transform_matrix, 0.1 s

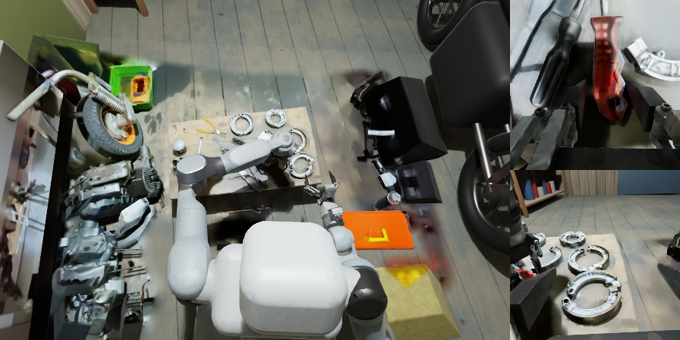R 422 -199 163, 96 16 -24, 17 -99 1, 101. L 532 8 21, 16 15 -98, 86 -51 7, 43. Camera 39 56 1208, 34 1 -94, 4 -100 0
right matrix: 0.240 0.169 0.956 0.422 0.046 -0.986 0.163 -0.199 0.970 0.005 -0.244 0.163; gripper: 0.101
left matrix: 0.489 0.856 0.165 0.532 0.847 -0.512 0.145 0.008 0.209 0.068 -0.976 0.021; gripper: 0.043

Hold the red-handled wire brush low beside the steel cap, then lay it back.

left matrix: 0.486 0.858 0.166 0.526 0.850 -0.509 0.139 0.005 0.204 0.074 -0.976 0.055; gripper: 0.051
